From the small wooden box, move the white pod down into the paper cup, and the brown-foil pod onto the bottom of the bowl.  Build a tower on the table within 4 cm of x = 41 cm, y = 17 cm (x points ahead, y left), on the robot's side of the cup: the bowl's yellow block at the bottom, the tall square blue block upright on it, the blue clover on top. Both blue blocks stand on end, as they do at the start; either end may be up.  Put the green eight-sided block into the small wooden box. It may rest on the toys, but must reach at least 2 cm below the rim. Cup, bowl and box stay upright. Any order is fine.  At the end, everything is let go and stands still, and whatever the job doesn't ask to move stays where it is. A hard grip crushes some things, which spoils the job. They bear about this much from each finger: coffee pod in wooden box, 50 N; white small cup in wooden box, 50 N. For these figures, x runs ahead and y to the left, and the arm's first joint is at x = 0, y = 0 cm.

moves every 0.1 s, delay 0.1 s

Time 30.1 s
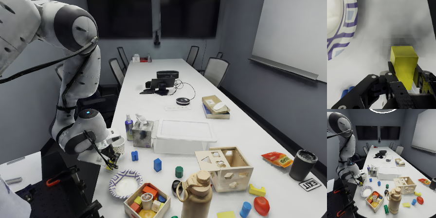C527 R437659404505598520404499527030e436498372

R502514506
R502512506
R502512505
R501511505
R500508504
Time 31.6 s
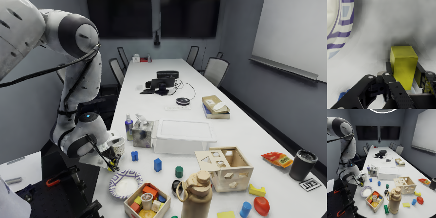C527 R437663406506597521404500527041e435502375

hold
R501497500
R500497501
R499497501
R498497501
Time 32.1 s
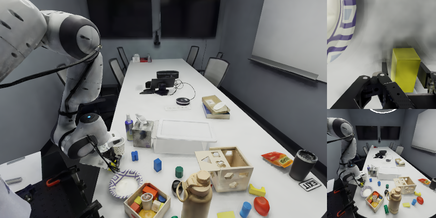C527 R437663405506597521404500527048e436503375

R498497501
R499497500
R500498500
R500489497
R500481495
R499471492
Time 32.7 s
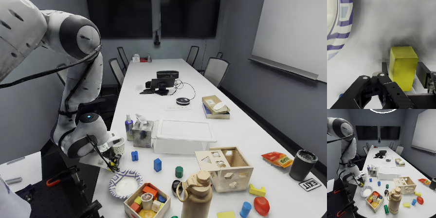C527 R437663406506597522404499527048e436503375

R497463489
R501458482498499500500
R505457476496499501500
R514463468495499501500
R521469463495499501500
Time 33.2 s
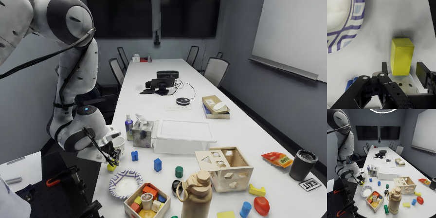C527 R438652404506597522404500527048e435492369

R526478460494499501500
R530485458494499501500
R531490460494499501505
R531493461494498501505
R531494463494498502509
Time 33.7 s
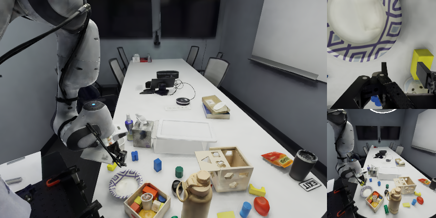C527 R449646392505598517404500527051e439483359

R531495463495498502500
R531494464495498501507
R532494464495499501500
R532494465495499501507
R532493467495498501505
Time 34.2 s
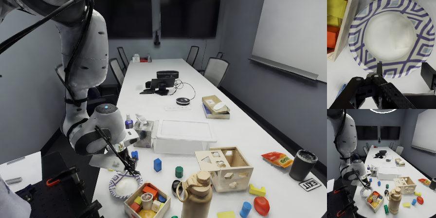C527 R461645378503599511403500526062e445480349

R533492468495498501500
R534492468495498501500
R534491468495499501500
R534491468495499501500
R524493478496499501500
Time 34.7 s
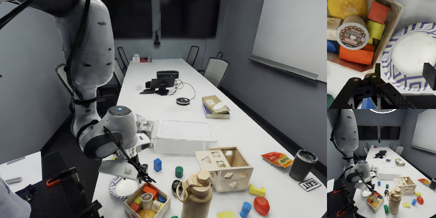C527 R473644366501600506403500525066e448478340

R522494480496498501500
R519495482496498501500
R519495483496498500500
R516495486497499500500
R513498488
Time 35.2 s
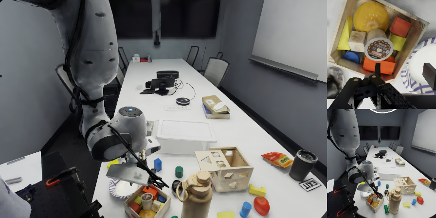C527 R481642359500600502403500525066e449476335

R511500490
R511501490
R511502490
R510503491
R510504492498499501500
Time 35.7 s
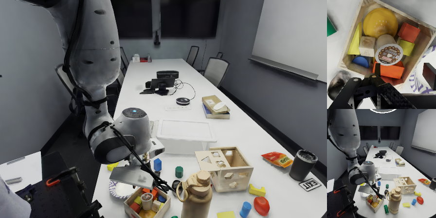C527 R484642355501600502403500525066e450476333

R509506492
R508506494
R507506496
R505506498
R504506499
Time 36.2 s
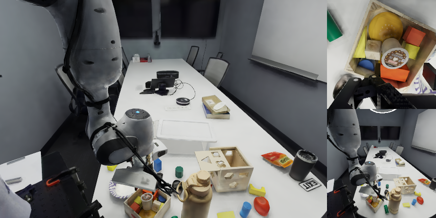C527 R486642353500600501403500525066e451476332

R503506499
R503506499
R502506499
R502505499
R501503500
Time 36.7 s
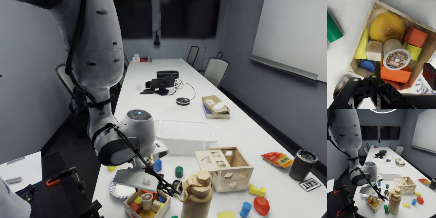C527 R487643353500600500403499524066e451477332

hold
hold
R499498501
R499498501
R499498500
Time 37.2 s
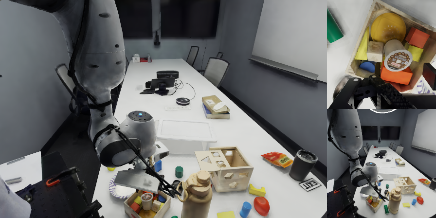C527 R487644353499600500403499524066e452478332

R499498500
R500498500
R500498500
R500498500
R499505500500499500500
R499511500
R499513500
R500517500
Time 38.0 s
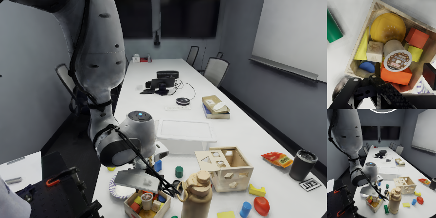C527 R487644353499600500403500523066e452478333

R502518501
R503518502
R503516503
R504515503
R504515503
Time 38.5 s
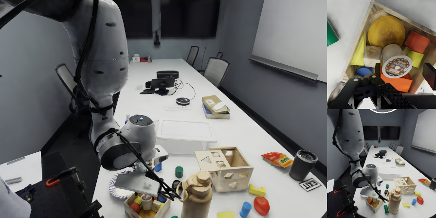C527 R486648352498600498403498523066e454481334

R504515503
R504512503502499498500
R503510504502499498500
R504508504502499498500
R504506504502499498500
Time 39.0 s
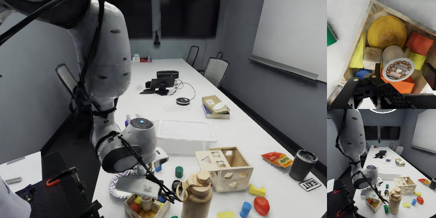C527 R486651352498600498403498523066e456483335

R503506503502499498500
R503506503
R502506502
R501504501
R501502500
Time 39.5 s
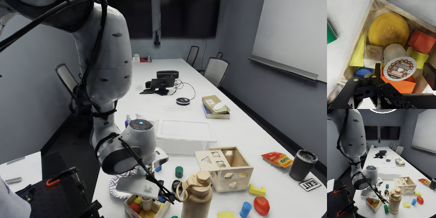C527 R487652353499600500403499522066e456484336

hold
hold
hold
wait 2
R500499500500500500460
R500499500500500500460
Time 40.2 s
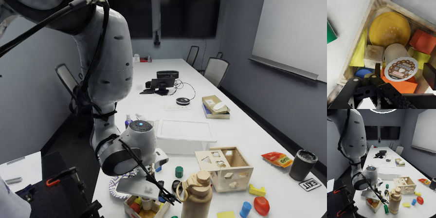C527 R487652353499600500402499522065e457485336

R500499500500500500460
R500499500500500500460
R500499499500500500460
R500499499500500500460
R500499499500500500460
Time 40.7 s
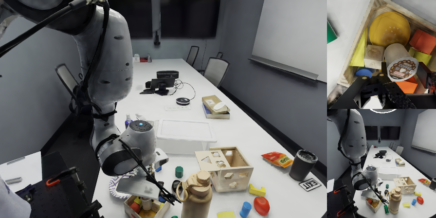C527 R487652353500600500402499522049e457485336

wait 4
R499493499
R498488499
R498482498
R496478498
R494476497
R492474497
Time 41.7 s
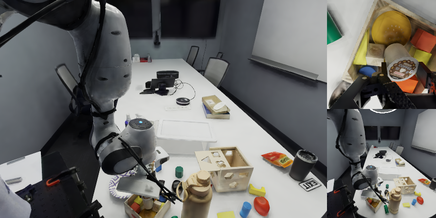C527 R488650353501600501402501522049e456483334

R490469497
R488464497
R481460502
R474458507
R465467516
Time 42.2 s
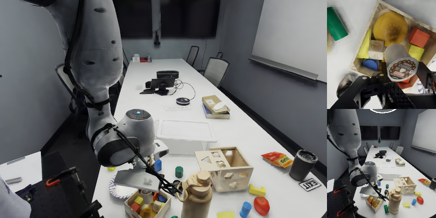C527 R488640352502600501402501522049e450475332

R459476523
R456486529498502502490
R456493533498502502490
R459499535498503502490
R464502534498503501490
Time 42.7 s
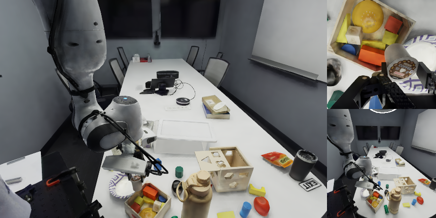C527 R476634362500600501402500519049e441469334

R475502523498504501490
R480505520499504500490
R483508518499504500490
R484511517499504500490
R487511514499504500490
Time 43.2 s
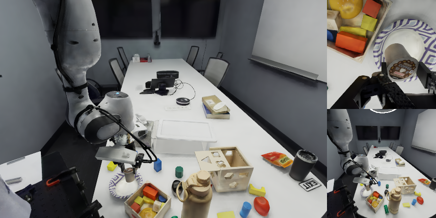C527 R468635371500600500402500519049e437469341

R489514513499503500490
R493515511500503500490
R495516511500503500490
R496516510500504500490
R496516511499504500490
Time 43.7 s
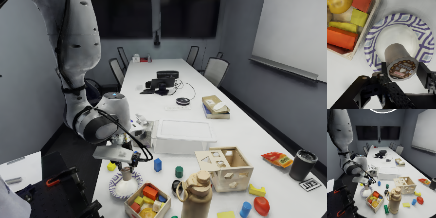C527 R464637374500600500402500519049e437471345

R496515511499504500490
R496515511499503500490
R496514510500503500490
R498512508500503500490
R498510506500504500490
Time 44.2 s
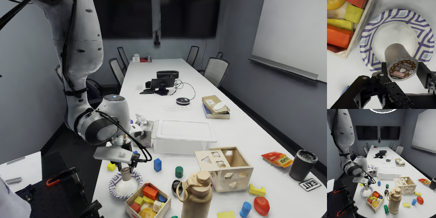C527 R463640376499600500402499519049e438473348

R499508505500504500490
R499506505500504500490
R498506505499503500490
R498506505499503500490
R498505505
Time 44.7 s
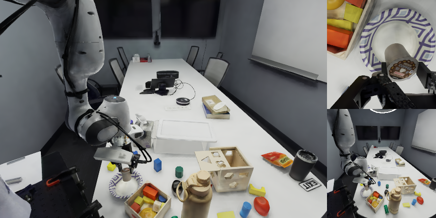C527 R463641377499600500402499520049e438474349

R498504503
R500503501
hold
R501500498
R501499499
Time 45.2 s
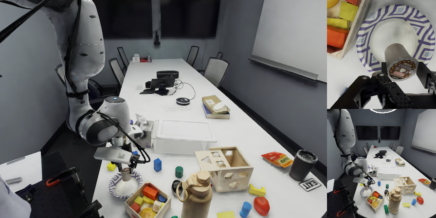C527 R462643378499600499402500522049e438476351

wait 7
R497506500
R495514499
R495520499
R496524499
R499524499
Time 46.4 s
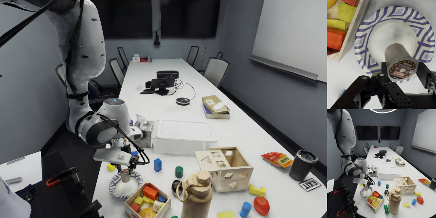C527 R461645378499600499402499521049e439477352

R501521500
R502518501
R502516501
R502514501
R502513501
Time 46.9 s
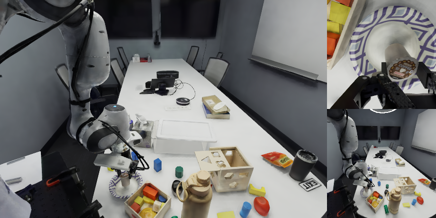C527 R460651377499600499402499521049e442483356

R502513501
R502512500
R502509500
R502507500
R502505500
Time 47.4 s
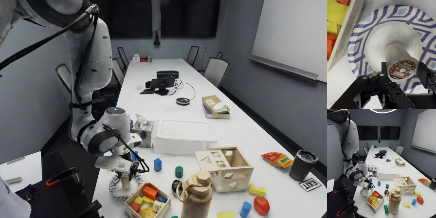C527 R461653377499600499402499521049e443485357

R501504500
R501504500
R501504500
R500503500
hold
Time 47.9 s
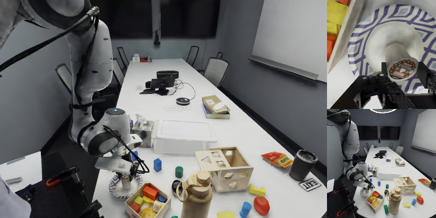C527 R461654377499600499402499522049e443486358

hold
hold
R500500500500500500517
R500500500500500500517
R500500500500500500517
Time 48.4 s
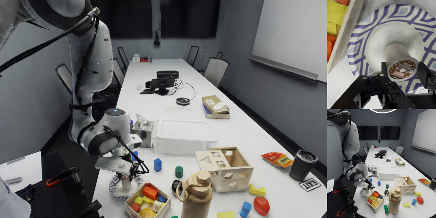C527 R461654377499600499402500522052e443486358

R500500500500500500511
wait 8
R500492500
R500486500
R503474502500503500500
R506462504500506500500
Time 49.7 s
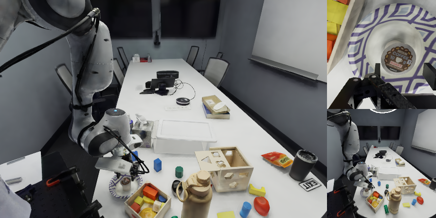C527 R461654378500600499402500522066e443487358

R514461508500511500500
R520463512499516501500
R525472515499519502493
R529481519499521503493
R532489522499521503489
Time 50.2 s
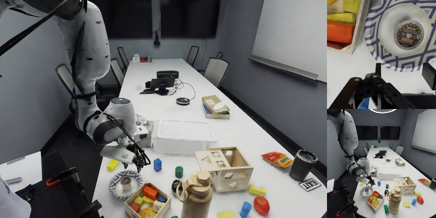C527 R470645383503600501408502539062e439479354

R533494523499522504495
R534497523499522504492
R535500522499522504500
R525503515499515503500
R524505512499513503500
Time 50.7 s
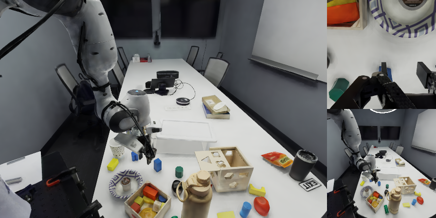C527 R483641392502600501422501562049e440480354

R521505511498513503500
R521504511498513503500
R516503508498510503500
R513506507498508503500
R510508505498506503500
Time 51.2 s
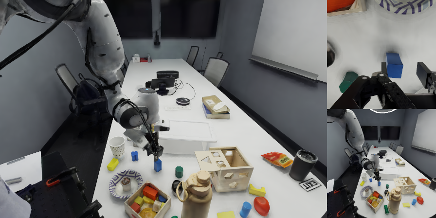C527 R491641397502600501432500573049e441482356

R508509504498505503500
R508509504498504503500
R507508503498504503500
R507508503498504502500
R507507503498504502500
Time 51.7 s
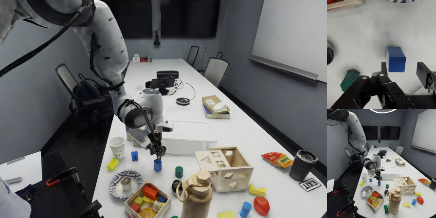C527 R495643400502600501437500578049e443486358

R505506502498503503500
R502505500498502503500
R501504499498501503500
R499503497498501503500
R499502497498501503500
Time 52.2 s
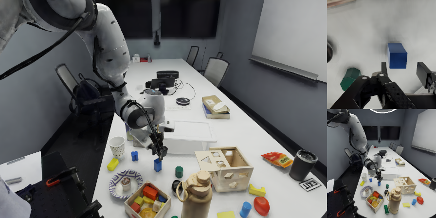C527 R497644401502600501439500579049e443487359

R499502497498501503500
R500501498
hold
hold
hold
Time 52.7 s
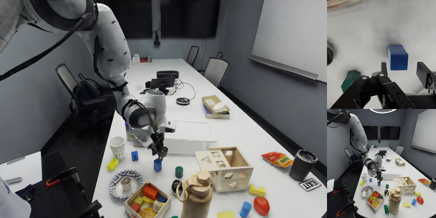C527 R497645400499600499440500580049e444488359

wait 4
R500507500501499500500
R500513500
R500515500
R501517501
R502516503501498499500
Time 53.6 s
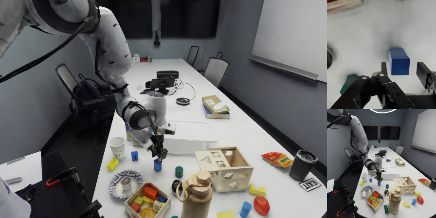C527 R496647399498600498440500580049e444490360

R503514504502498498500
R504512505502498498500
R504512505503498498500
R503511505503498498500
R503511505503498498500
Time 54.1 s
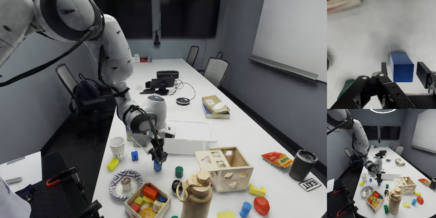C527 R496652399498600497440501580049e446493361

R503508504503498498500
R503505504503498498500
R503503505503499498500
R503501505503499498500
R502501505503499498500
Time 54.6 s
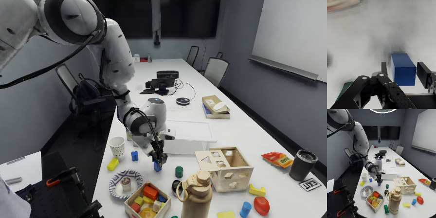C527 R496654399499600498440501580049e446495362

R501501503
hold
hold
hold
R499499499
